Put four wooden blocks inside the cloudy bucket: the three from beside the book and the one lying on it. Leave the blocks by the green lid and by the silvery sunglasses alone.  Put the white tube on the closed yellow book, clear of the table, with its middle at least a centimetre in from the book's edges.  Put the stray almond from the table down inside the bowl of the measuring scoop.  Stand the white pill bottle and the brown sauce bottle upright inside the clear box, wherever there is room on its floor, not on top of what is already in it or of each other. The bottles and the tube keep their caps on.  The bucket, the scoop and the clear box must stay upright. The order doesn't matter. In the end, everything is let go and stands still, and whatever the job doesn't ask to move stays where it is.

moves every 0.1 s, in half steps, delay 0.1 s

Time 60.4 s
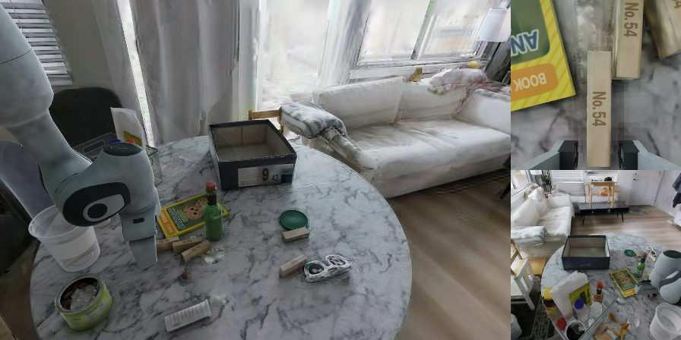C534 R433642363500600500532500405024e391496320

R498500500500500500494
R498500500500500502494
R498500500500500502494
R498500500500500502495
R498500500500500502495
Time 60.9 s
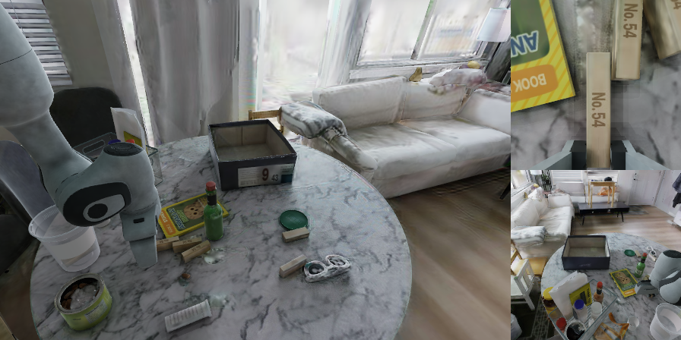C534 R433642363500600500531500405015e391496320

R498500500500500502495
R494488501500500502507
R492476500
R490464500
R486450499
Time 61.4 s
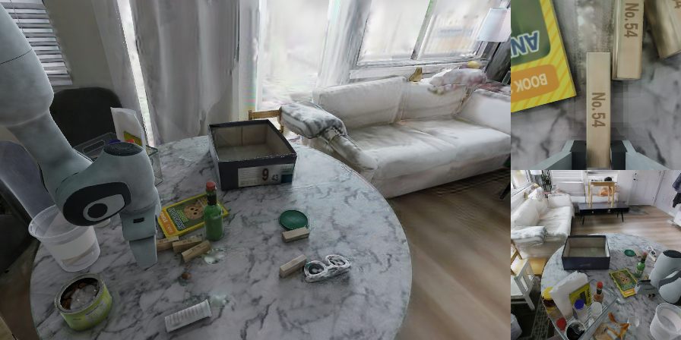C534 R433642363500600500531500405015e390496320

R486430499
R484414499
R479382493496500509500
R476358489494500519500
R467336484492500527500
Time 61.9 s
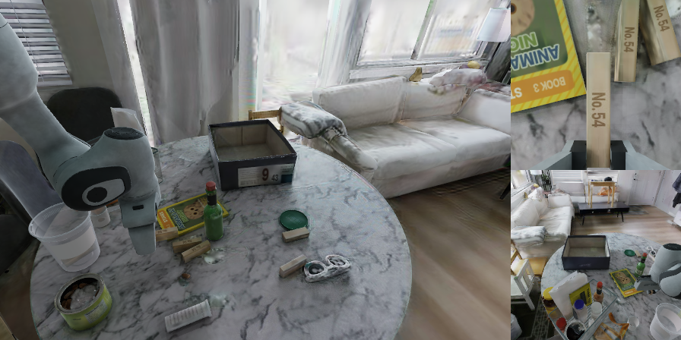C534 R432631364495600497531499405015e385490313

R463326484494500529500
R447330482493498531500
R431342477493498531500
R415378475494498529500
R408410473494498525500
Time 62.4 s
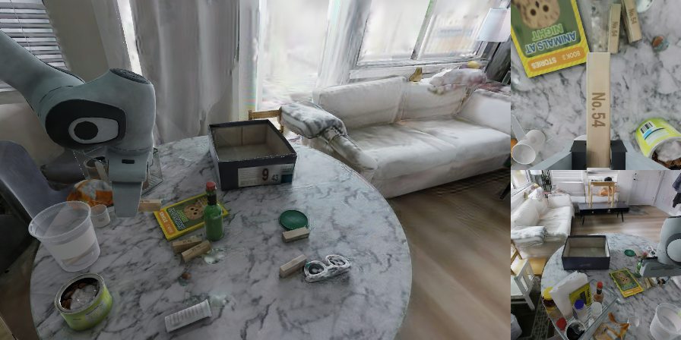C534 R425604363477597492530499405015e373481300

R409438474495498521500
R404462473493498521500
R396478469493500521500
R388484467493500521500
R385488464493500521500
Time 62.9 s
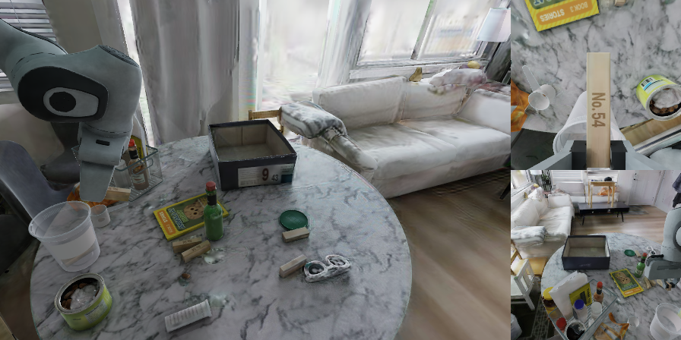C534 R409595362462592487531500405015e366479293

R383488464494500519500
R387488463494502519500
R397498465494502517500
R407506465495502515500
R433530469493502513500
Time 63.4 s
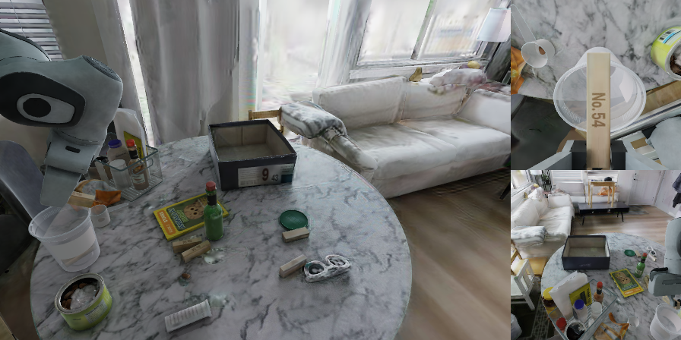C534 R391596359449584483532501405015e362478291

R455550474494502511500
R474566480496502507500
R487576487
R492576492
R492568492
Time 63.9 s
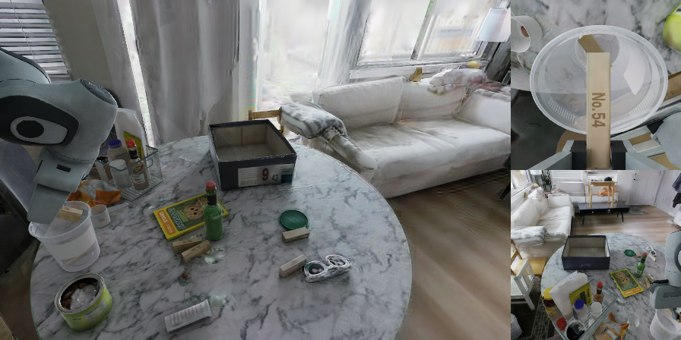C534 R385604356445581482531500405015e364479294

R491556494
R491544494
R491534496
R491526496
R491524496
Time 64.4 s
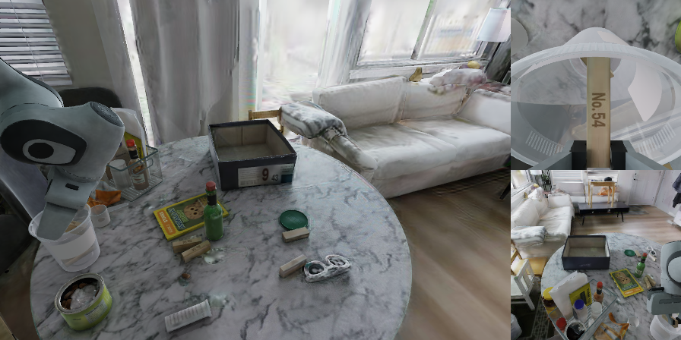C534 R385613356444581482530500405015e369481301

R493524496
R493524496
R493522496
R491516496
R491510496
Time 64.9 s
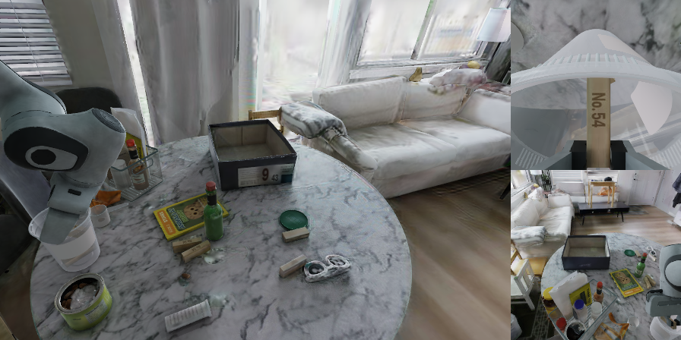C534 R385616356444581482530500405015e371482303

R493506496
R493504496
R493504496
R493504496
R493504496
R493504496
R495504497
R495504495
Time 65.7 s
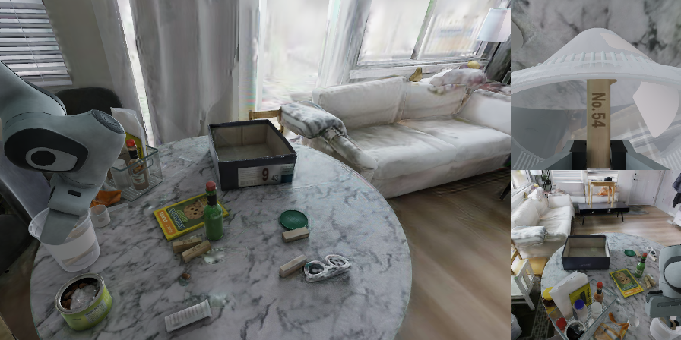C534 R384617356444581482531500405015e371482303

R497504493
R499502494
R501502494
R501502494
R501502494
R501502494
R501502494
R501502494
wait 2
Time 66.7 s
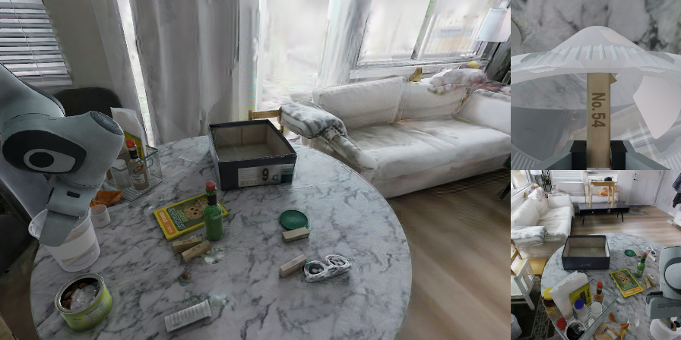C534 R384617355444581482531500405015e371482304

hold
hold
hold
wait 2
R500498500500500500514
R500498500500500500514
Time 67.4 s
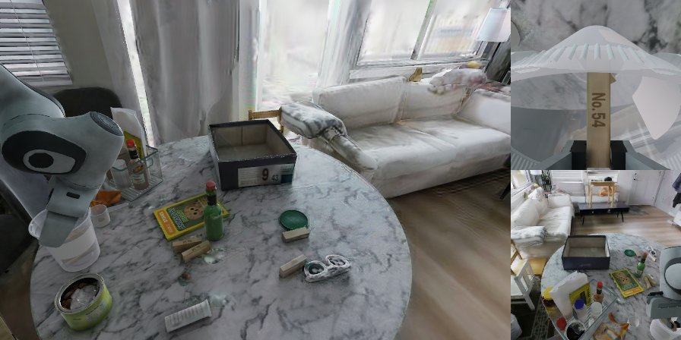C534 R384617355444581482531500405016e371482304

R500498500500500500510
hold
hold
hold
hold
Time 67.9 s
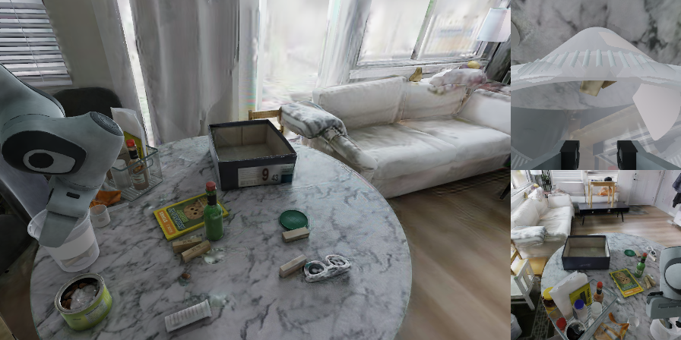C534 R384617355444581482531500405027e370481302

hold
R504476501
R508452502501500496500
R536422506503502488500
R562398507505502479500
R585402506506502475500
R596416501504502474500
R599436497502502474500
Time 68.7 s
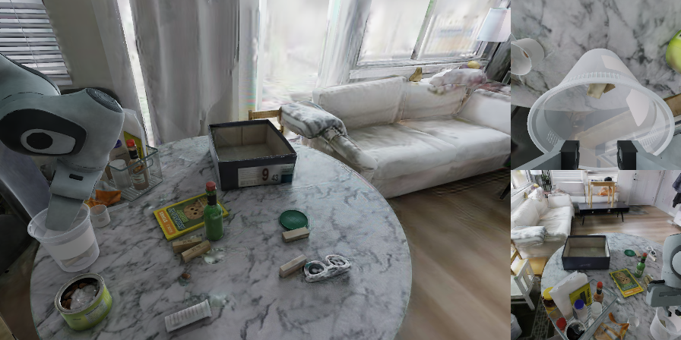C534 R392607358450586486531503405027e367480296

R577460494498502481500
R579476497496502481500
R586484500496502481500
R600488504497502477500
R584492502496502481500
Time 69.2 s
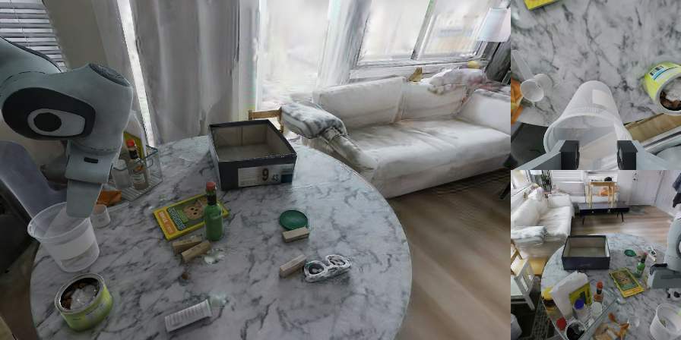C534 R406600359460591491530504405027e366479292

R589500505496502481500
R595510507496502479500
R607514509497502477500
R590516508496502483500
R590524508496502483500
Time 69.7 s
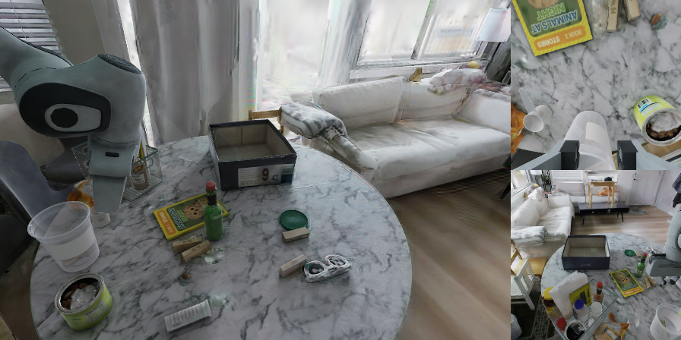C534 R421599360472596495529503404027e368479294

R594534510498500481500
R602540510498500479500
R585536506498498483500
R579548505498498483500
R576560507498498481500
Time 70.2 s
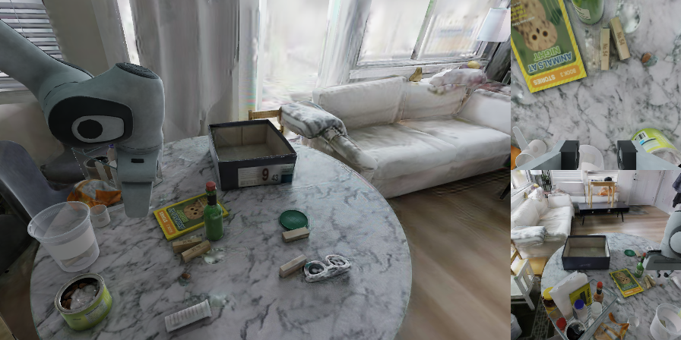C534 R436605362483598498527503404027e375482300

R578572507498498479500
R565562504498498483500
R554568504497498485500
R544568504499498485500
R538566504499498485500
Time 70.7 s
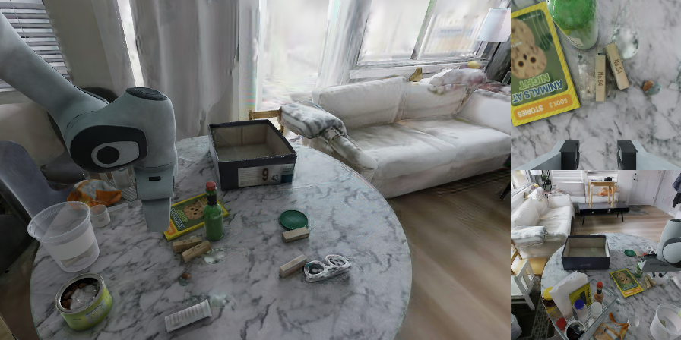C534 R444615363492600500527502404027e382486306

R534562503499498485500
R529554500499498487500
R523544499498498491500
R518536500
R514528501
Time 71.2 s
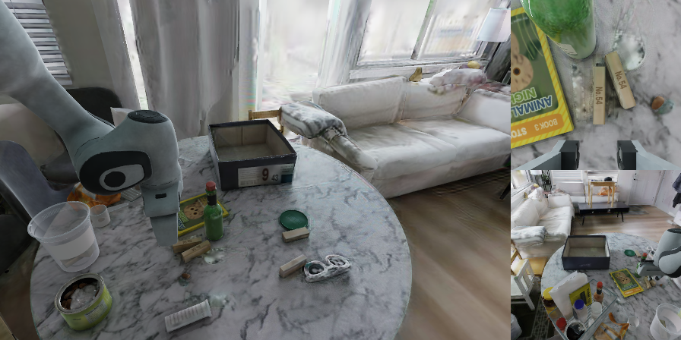C534 R447625363499600501527501404027e387490312

R514524503
R516524503
R516524503
R515524505
R515520505
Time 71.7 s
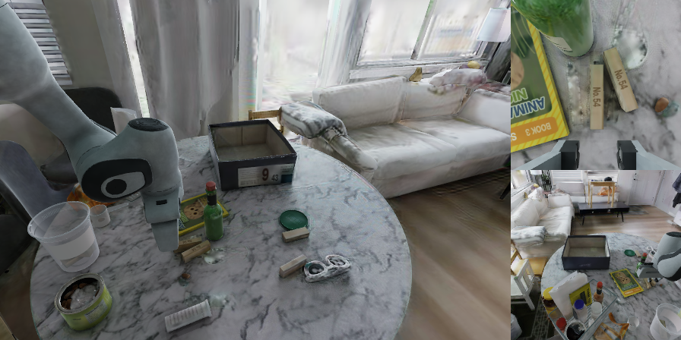C534 R447629362499600501527501404027e389492314

R515514505
R515510507
R515508507
R513506507
R513506505
R513508505
R513508505
R513508505
R513508505
R513508505
R511506505
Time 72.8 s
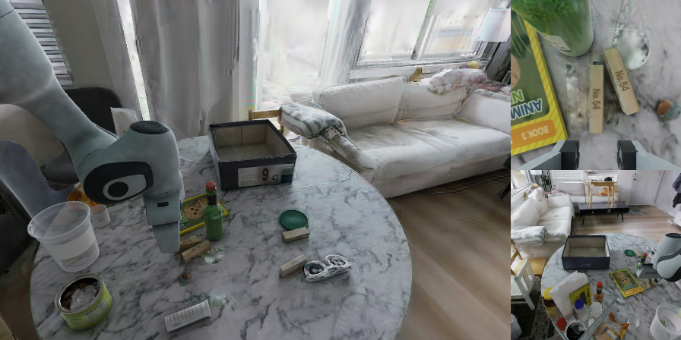C534 R448630362500600500527501404027e390492315

R509506504
R503504505
R499500504
R499498504
R497498503
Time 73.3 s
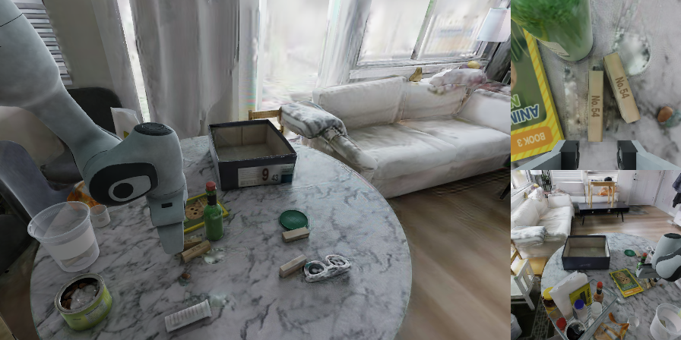C534 R449631363500600500529500404027e391493316

hold
hold
hold
hold
hold
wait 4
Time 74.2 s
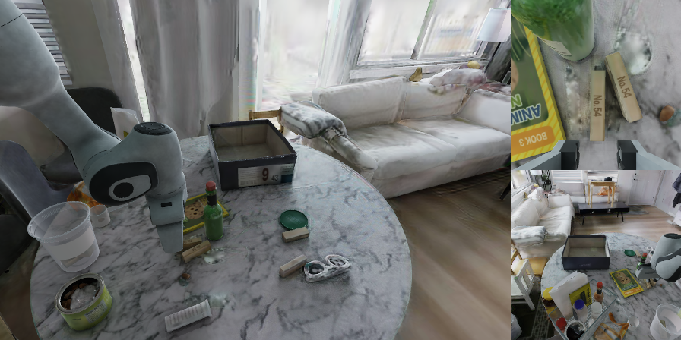C534 R449631363500600500528500404027e391494316

R500504500
R500510500
R500514500
R500520500
R500524500
R502522500
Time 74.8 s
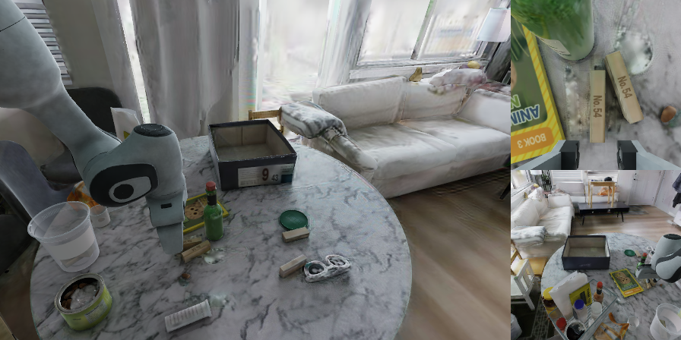C534 R449632363500600500528500404027e392494316

R502524502
R502524502
R502522502
R502522502
R503522503
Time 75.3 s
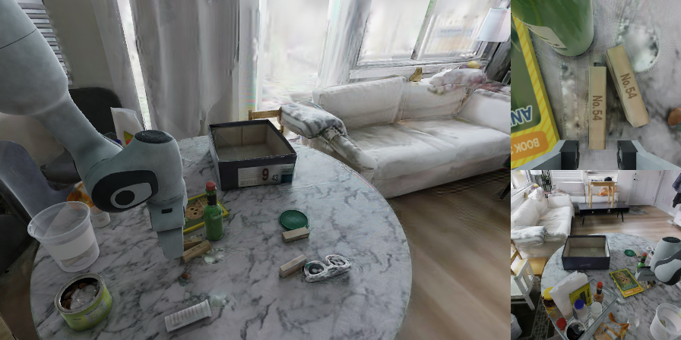C534 R449636363500600500528500404027e393496318

R503520503
R503522503
R503524503
R502522502
R502524502
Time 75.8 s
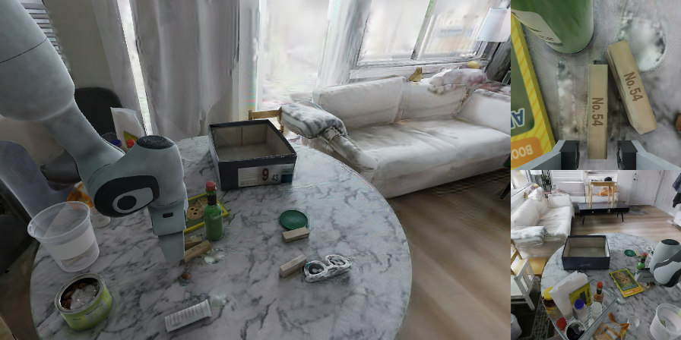C534 R449639363500600500528499404027e395498319

R502524502
R503522503
R503516503
R503510503
R503506503
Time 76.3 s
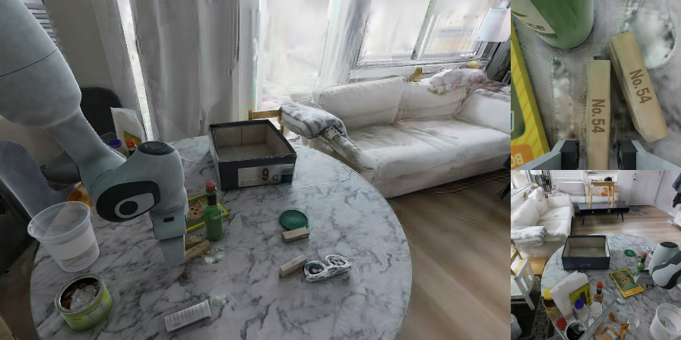C534 R449642363500600499528499404027e396500320

R502504502
hold
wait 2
R500502500502502502495
R500502500502502502495
R500502500500502500494
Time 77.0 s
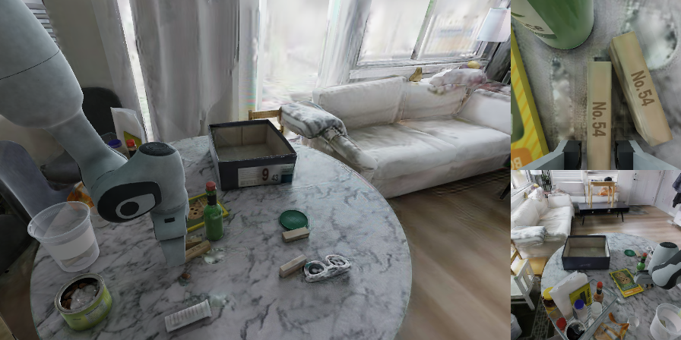C534 R449642363500600500527500404021e397500321

R500500500500500500494
R500500500500500500495
R500500500500500500495
R500500500500500500495
R500500500500500500495
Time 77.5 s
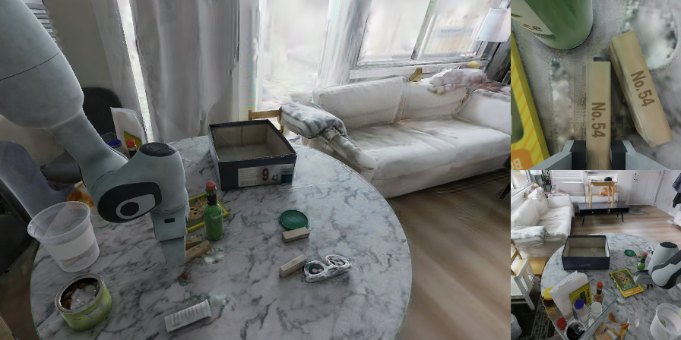C534 R449642363500600500527500404015e397500321

R499488504500500500507
R497476505
R496464509
R492452508
R490434506
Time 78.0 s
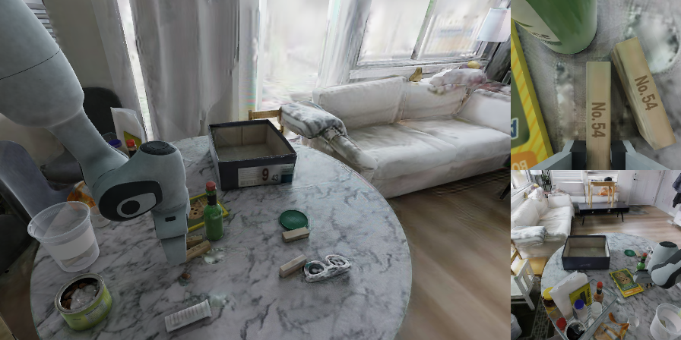C534 R450641365501600501527500404015e396499320

R489416502
R485386495496502509500
R480360489495502515500
R464340486494502519500
R454330484493502521500
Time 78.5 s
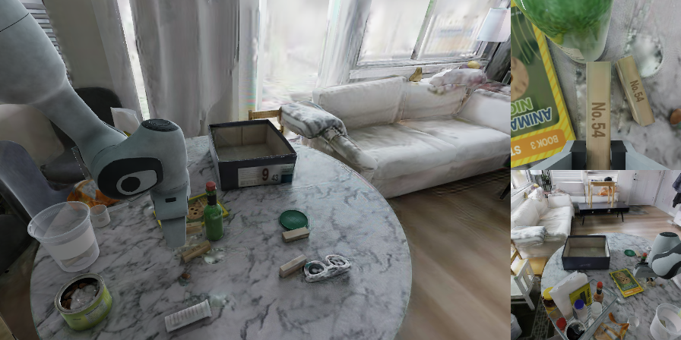C534 R449626367495600498528500404015e389492314

R431338477493502521500
R411352474493502521500
R398386471494502519500
R388416469494502517500
R385440466495502515500
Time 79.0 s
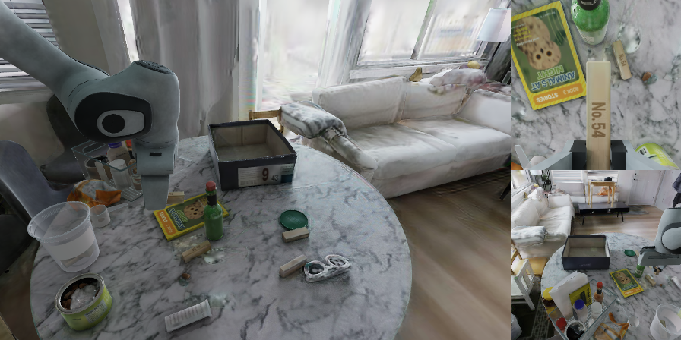C534 R439602366483598495528500404015e377483302

R381460464495502515500
R381470464495502515500
R381474462495502515500
R381478462495502515500
R380480461495502513500
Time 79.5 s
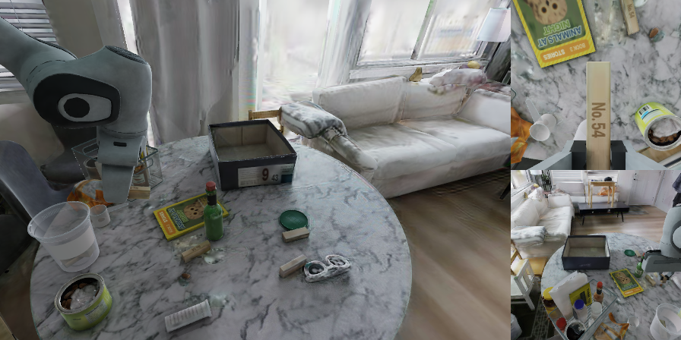C534 R421597364473596493528501404015e369480295

R380484461495502513500
R380484459493502513500
R382486460493502513500
R384486460493502513500
R386496461495502513500
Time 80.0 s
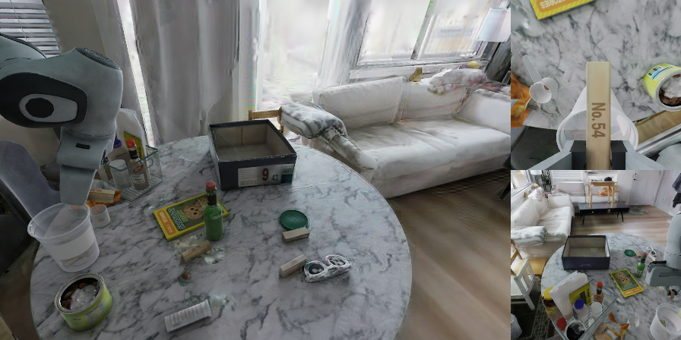C534 R400596361463592490528501404015e362478289

R388506459495502513500
R416506463496502507500
R438528464494502507500
R457546470494504507500
R473564476497504505500
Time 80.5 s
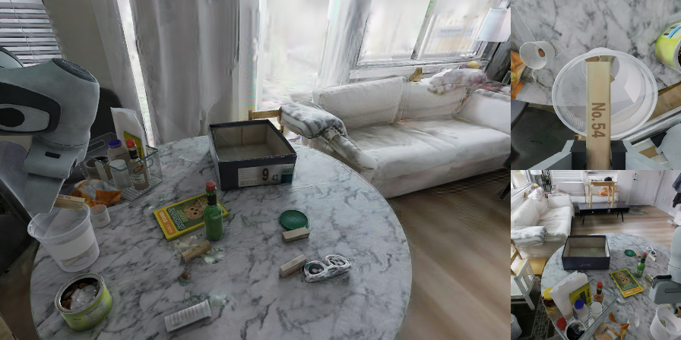C534 R387600358456589488528501404015e360478287

R482574482
R487576485
R488568487
R488556489
R488544491
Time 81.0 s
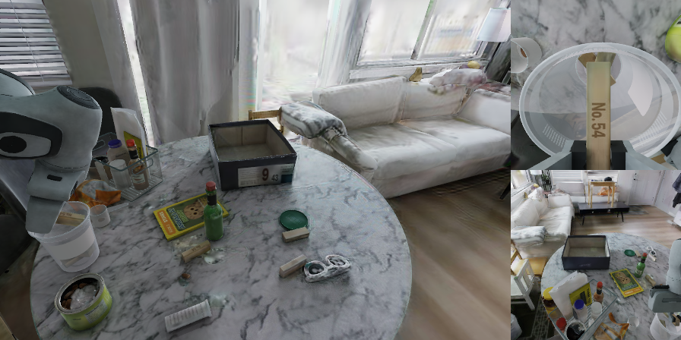C534 R386610357455589489525501403015e363479293

R490534492
R490528492
R490524492
R489524494
R489524494
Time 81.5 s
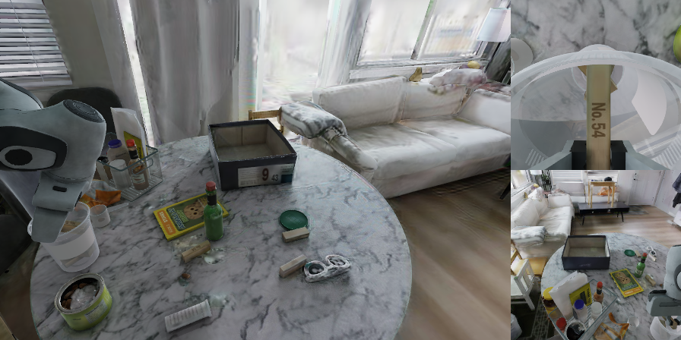C534 R386616357455588488525500403015e366480298

R489520494
R490516492
R490510492
R491506494
R491504494
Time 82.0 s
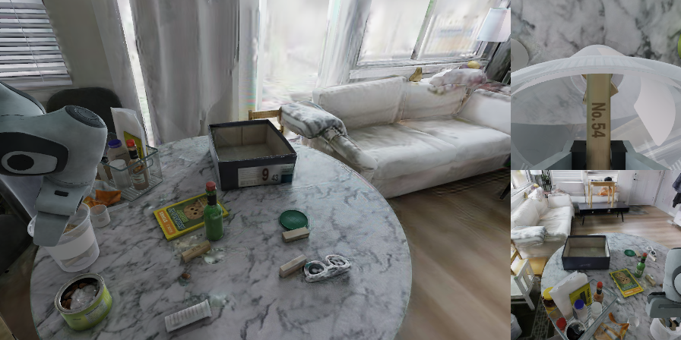C534 R385618356455588488525500403015e367480300

R491504494
R491504494
R491504494
R491504494
R493504494
R495504493
R497502495
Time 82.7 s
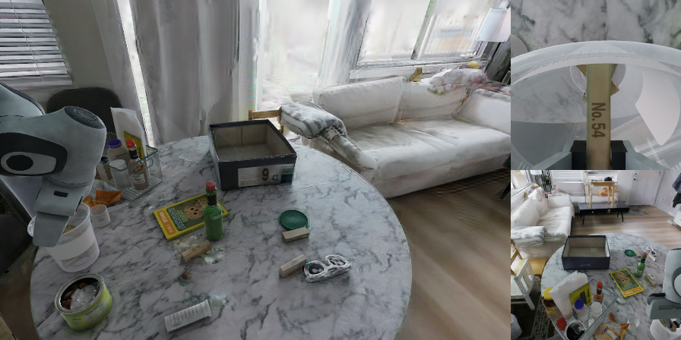C534 R385618356454588488527500404015e367480300

R499500496
hold
hold
R500500498500500500514
R500500498500500500514
R500500498500500500510
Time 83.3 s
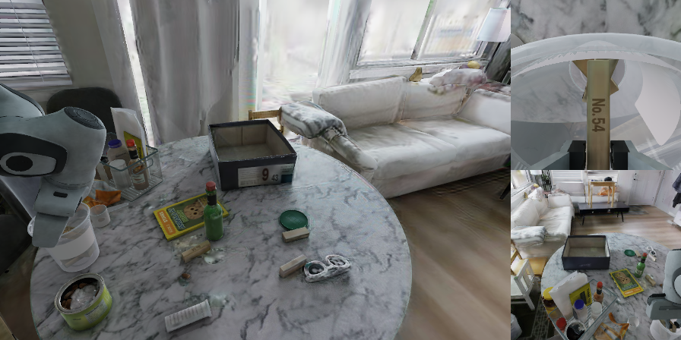C534 R384619356454588487527500404029e367480300

hold
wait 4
R505478497500500498500
R509456498
R535428500504494493500
R560402499505490487500
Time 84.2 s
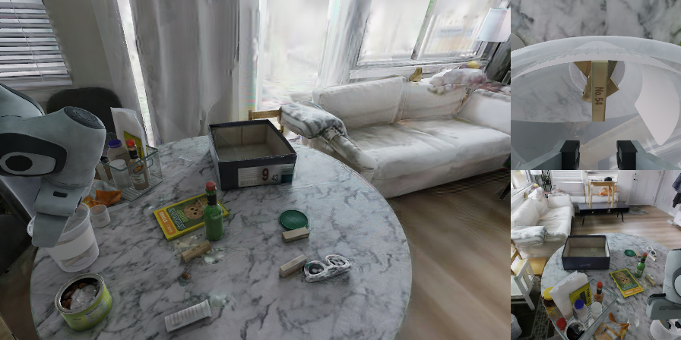C534 R384618356454588488527501404027e367480299

R585402496506488483500
R598412493506490481500
R603428490504492482500
R574452488501492488500
R576466488501492488500
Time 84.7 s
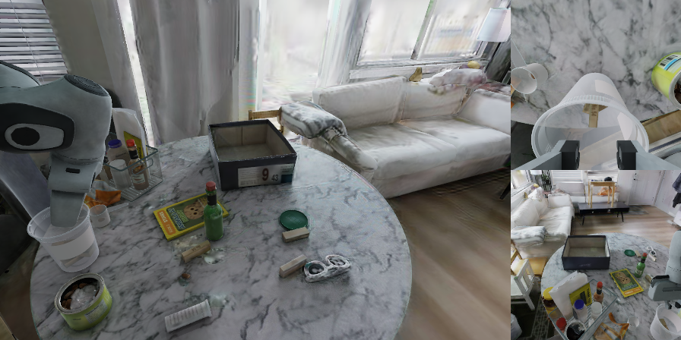C534 R398606357463593491533503406027e363478291

R582472489501490488500
R598474491501488484500
R581478493501490488500
R587486495501490488500
R593494496499490485500
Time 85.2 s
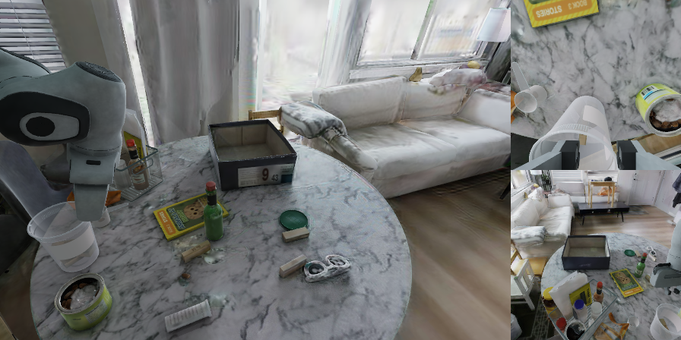C534 R411601357470595493538505407027e365478290

R607498497500488484500
R587502497499492487500
R591506497499492487500
R597510499499490487500
R609512497500488484500
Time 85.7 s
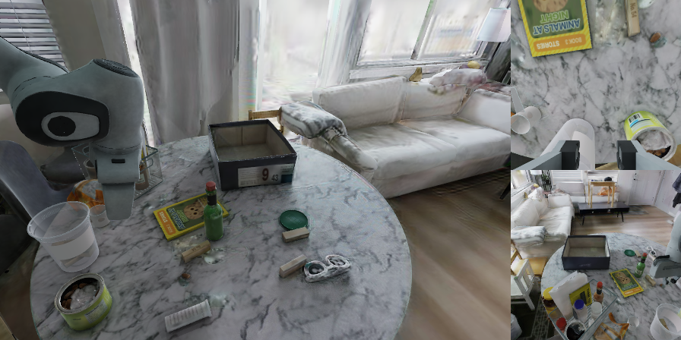C534 R424601357477597495542505410027e368479293

R589508497499490487500
R591518497499492487500
R593524498499490487500
R603532498500488484500
R583526496497492487500
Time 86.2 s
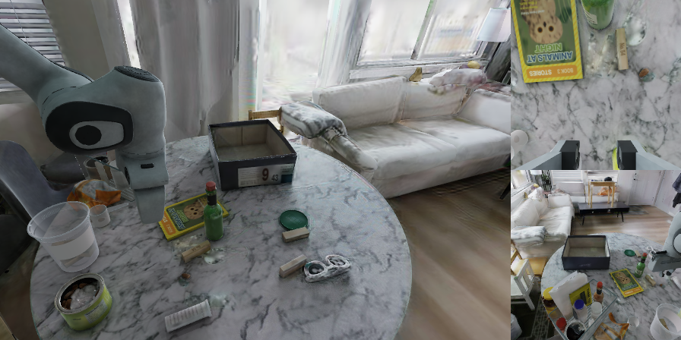C534 R438605357485599498548505412027e375481298

R579538495497492487500
R577550496499490487500
R582560498500488484500
R575570496499488485500
R562572497499490487500
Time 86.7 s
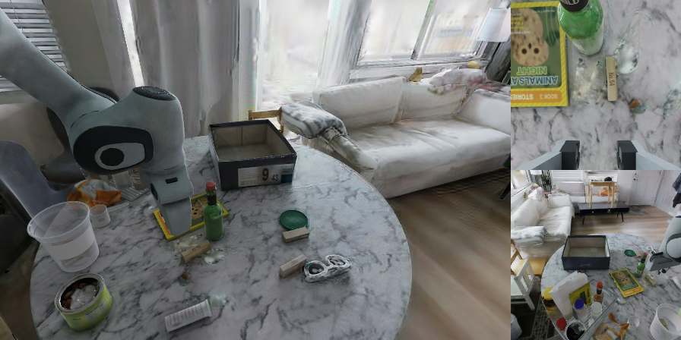C534 R451615357494600500553503415027e383486305

R549564499498492489500
R541552501500494490500
R534538501500494492500
R528520502499496494500
R524514503
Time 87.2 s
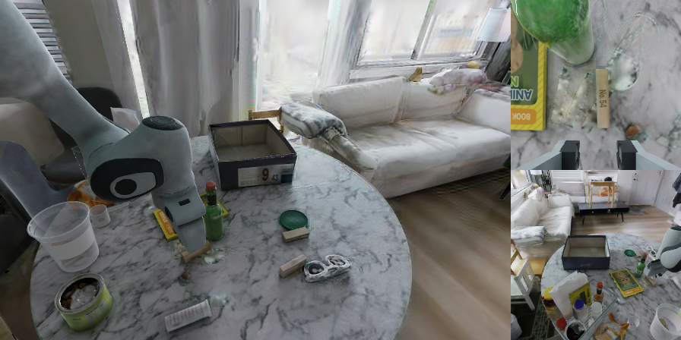C534 R455626357499600500556501417027e390491311

R522510503
R520510502
R520514502
R520516504
R520518504
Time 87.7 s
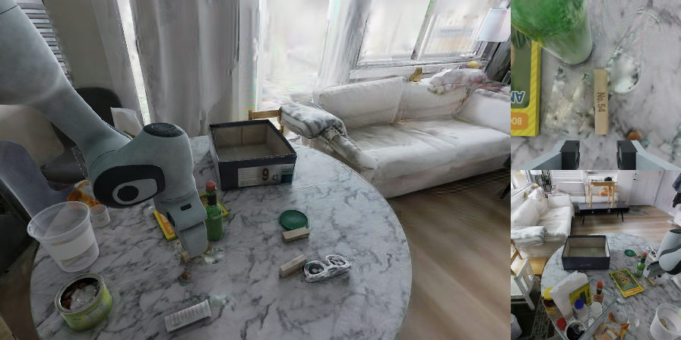C534 R456629356499600500557500418027e392493313

R520514504
R520508504
R520502504
R519496506
R517494506
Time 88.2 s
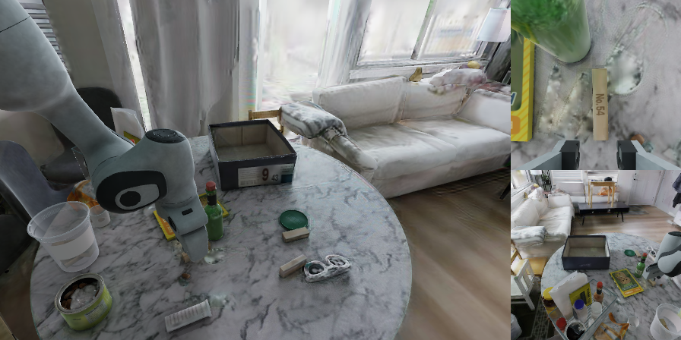C534 R456631356500600499557500418027e393494314

R515496505
R512498503
R510498502
R508498502
R508498502
R508498502
R508498502
R510498502
R508498500
